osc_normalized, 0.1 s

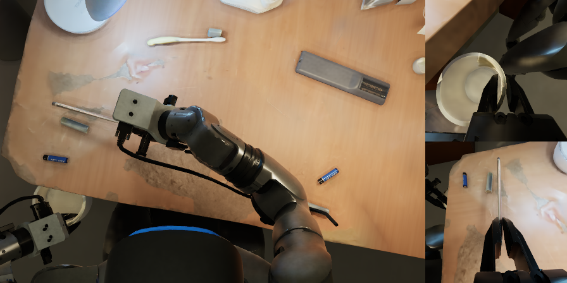R 226 87 46, 9 66 -74, 95 -28 -14, 6. L 48 210 -63, 25 -64 -73, -93 -36 0, 12. Camera 151 3 852, 5 -7 -100, -1 -100 7

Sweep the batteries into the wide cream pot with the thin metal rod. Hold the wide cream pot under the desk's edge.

[-0.007, 0.018, -0.051, 0.000, 0.000, 0.000, 1.00, -0.010, 0.003, -0.002, 0.000, 0.000, 0.000, 1.00]
